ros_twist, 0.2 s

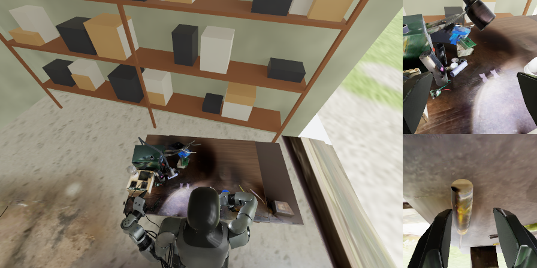R 202 -194 24, -3 -45 -89, 100 -6 0, 37. L 154 284 225, 90 -34 -26, -35 -94 3, 82. Camera -108 23 1121, 62 4 -78, 10 -99 3

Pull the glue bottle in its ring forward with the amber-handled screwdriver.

right_twist: {linear: {x: 0.004, y: 0.006, z: 0.207}, angular: {x: 0.31, y: -0.10, z: -0.03}}
right_gripper: {position: 0.078}
left_twist: {linear: {x: 0.000, y: 0.000, z: 0.000}, angular: {x: 0.00, y: 0.00, z: 0.00}}
left_gripper: {position: 0.082}
